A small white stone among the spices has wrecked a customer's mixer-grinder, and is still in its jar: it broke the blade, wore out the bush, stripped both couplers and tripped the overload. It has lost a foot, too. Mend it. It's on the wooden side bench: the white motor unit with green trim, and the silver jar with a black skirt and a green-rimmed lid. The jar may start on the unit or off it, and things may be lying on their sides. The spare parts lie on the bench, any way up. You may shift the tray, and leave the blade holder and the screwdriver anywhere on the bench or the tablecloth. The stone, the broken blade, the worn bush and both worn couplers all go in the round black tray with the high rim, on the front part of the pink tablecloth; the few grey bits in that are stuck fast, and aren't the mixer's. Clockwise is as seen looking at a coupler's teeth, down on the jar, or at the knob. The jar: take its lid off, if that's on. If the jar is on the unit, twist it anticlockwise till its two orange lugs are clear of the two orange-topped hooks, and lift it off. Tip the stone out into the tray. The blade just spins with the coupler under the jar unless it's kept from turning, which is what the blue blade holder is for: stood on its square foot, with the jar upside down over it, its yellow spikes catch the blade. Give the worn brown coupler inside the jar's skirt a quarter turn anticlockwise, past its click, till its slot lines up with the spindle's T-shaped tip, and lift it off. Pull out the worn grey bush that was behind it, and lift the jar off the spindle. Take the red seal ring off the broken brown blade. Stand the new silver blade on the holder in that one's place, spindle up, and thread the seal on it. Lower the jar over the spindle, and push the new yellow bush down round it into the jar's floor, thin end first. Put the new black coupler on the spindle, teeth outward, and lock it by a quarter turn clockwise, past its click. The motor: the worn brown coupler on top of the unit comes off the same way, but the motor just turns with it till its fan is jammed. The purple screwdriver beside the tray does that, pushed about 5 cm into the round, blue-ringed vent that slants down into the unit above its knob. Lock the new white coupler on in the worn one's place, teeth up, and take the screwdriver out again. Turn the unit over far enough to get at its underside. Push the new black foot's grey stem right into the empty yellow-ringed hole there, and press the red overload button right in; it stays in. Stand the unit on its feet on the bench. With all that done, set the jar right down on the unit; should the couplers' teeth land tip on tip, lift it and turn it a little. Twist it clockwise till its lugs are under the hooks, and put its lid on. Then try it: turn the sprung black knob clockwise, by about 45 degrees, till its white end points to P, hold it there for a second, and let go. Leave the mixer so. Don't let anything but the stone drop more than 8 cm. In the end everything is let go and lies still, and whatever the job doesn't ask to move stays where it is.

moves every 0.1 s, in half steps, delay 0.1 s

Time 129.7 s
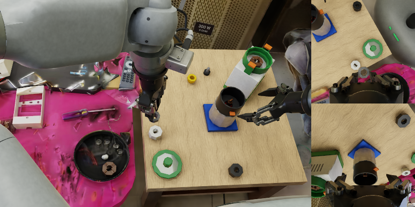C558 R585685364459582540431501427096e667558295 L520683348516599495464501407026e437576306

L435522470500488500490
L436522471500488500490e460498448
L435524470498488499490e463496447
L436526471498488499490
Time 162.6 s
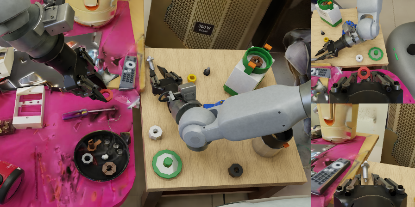C558 R527713412469538587594497535025e618624341 L495662349554584502505500400030e416575268

R497506512
R498506510
R497506507
R496506509
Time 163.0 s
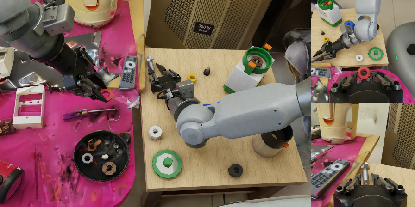C558 R527714414469538587594497535025e617624341 L495662349554584502505500400030e416575268

R497504505
hold
Re492496503
Re492496503
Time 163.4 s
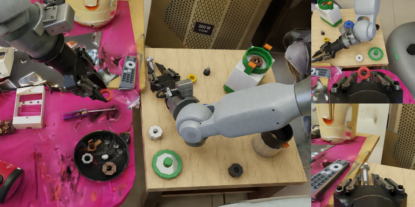C558 R526715415469538587594497535025e616624341 L495662349554584502505500400030e416575268

hold
hold
hold
R498500499500500500475
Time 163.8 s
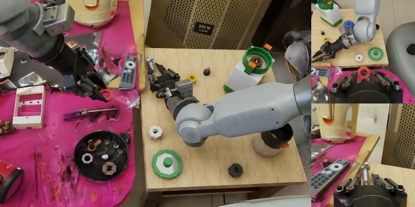C558 R526715415469538587594497535025e616624341 L495662349554584502505500400030e416575268

R498500499500500500475
R500500500500500500484
R502500501500500500487
R502500501500500500487
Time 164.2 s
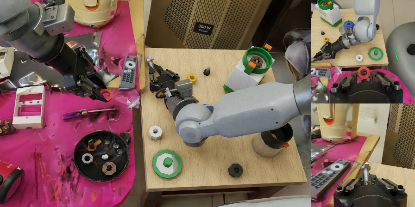C558 R526714415468538587594497535013e617621342 L495662349554584502505500400030e416575268

R502500501500500500487
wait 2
R502472501
R501444498
R498432475493488497490
R495438449483474494490
R505442441481468493490
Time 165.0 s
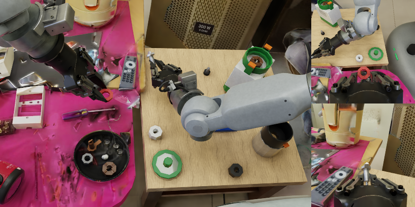C558 R525704410462544581590497544013e623612341 L495662349554584502505500400030e416575268

R511444439483468494490
R520450437484468492490
R528452436484468491490
R538458441487470490490
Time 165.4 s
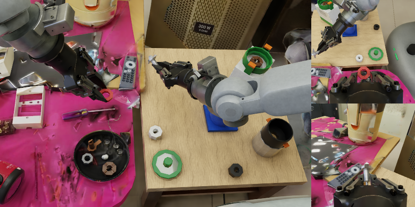C558 R527693398447556564576498565013e638596337 L495662349554584502505500400030e416575268

R544464443491474491490
R537476458494480493490
R541482459497484492490
R550480455501484489490e555474457
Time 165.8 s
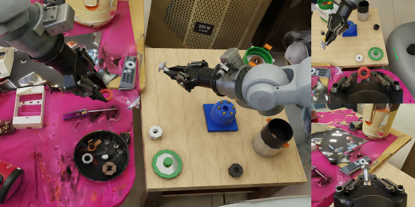C558 R534687388441562552564497577013e649586329 L495662349554584502505500400030e416575268

R554478450501484489490e560476451
R534486469501492494490
R514496489527468475490
R503502495554438454490
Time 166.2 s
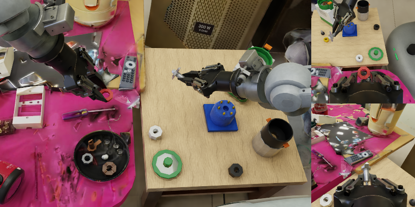C558 R541684382440564548551483585013e654580324 L495662349554584502505500400029e416575268

R500504496565428446490
R503510495565430446490
R502510492563430445490
R503510495564428443490e439448509
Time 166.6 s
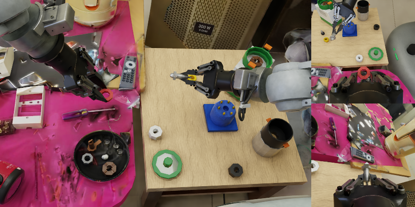C558 R541684382440564548481430569013e643567325 L495662349554584502505500400029e416575268

R502506496565428444490e433450507
R503506497565430446490
R502506496565430444490
R503508495565428444490
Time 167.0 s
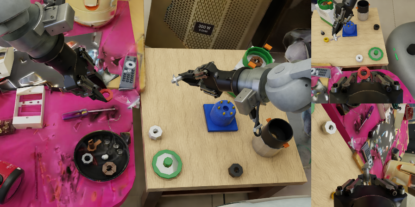C558 R541683382440564548430429508013e627557326 L495662349554584502505500400029e416575268

R501508494564428443490e415464498
R503508497564430443490e425474496
R500502500565430446490
R501504498565428446490
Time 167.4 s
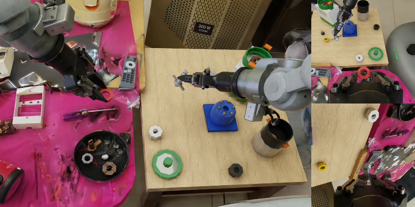C558 R541683382440564548423472443013e612550325 L495662349554584502505500400029e416575268

R527502479540452461490e450478484
R554498463517478477490e524478480
R560490460508492488490
R563496463507490490490
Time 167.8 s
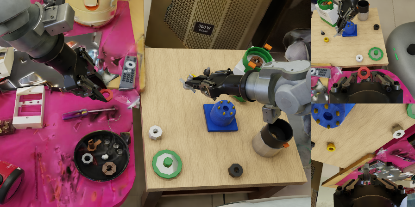C558 R548683377442566548432493427013e606546322 L495662349554584502505500400029e416575268

R569504466508488488490e548490487
R572510469508488488490e561496491
R567514483506486496490
R562520494503484499490
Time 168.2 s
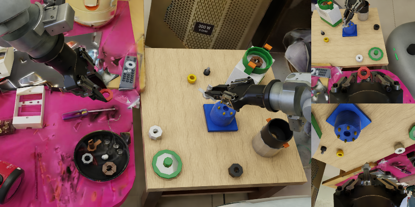C558 R562684371441567544442502419013e616545320 L495662349554584502505500400029e416575268

R559524501502486501490e578528507
R545516503504490502490e589526499
R536512508502494505490
R525512507500490504490
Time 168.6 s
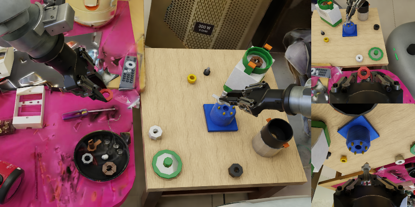C558 R570687370437566540448503414013e627550321 L495662349554584502505500400029e416575268

R523514508500490504490e572530496
R517510506500492504490e583532488
R511504509499496506490
R506502505500496504490
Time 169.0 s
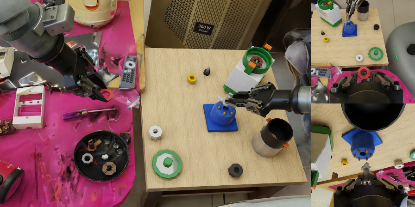C558 R574690372433565536454501411013e640555319 L495662349554584502505500400029e416575268

R507504503501496503490e555526486
R506506501501494503490e569530479
R505500509501498507490
R504502506500496504490
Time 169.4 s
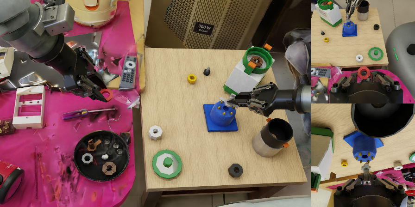C558 R576691372431564534456501410013e647559318 L495662349554584502505500400029e416575268

R502502501e532516488
Re527512488
R495494502
R495496502
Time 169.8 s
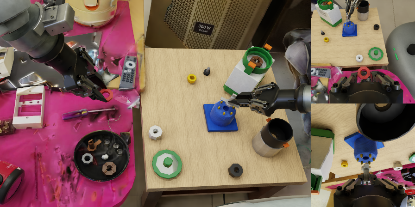C558 R577692372430564533457500410013e651561316 L495662349554584502505500400029e416575268

R496498500
R496498500
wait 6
R501506498500498500490
R503512497500494500490
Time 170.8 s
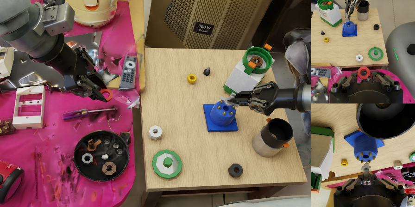C558 R576692372430563533458501409013e652562316 L495662349554584502505500400029e416575268

R503518499e540534490
R503518503e551542484
R499512506
R500506504
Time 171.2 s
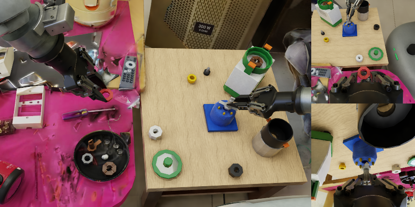C558 R576695371429564531460500408013e657567315 L495662349554584502505500400029e416575268

R499506502e527522488
R501508503e534528485
R500508504
R500510504
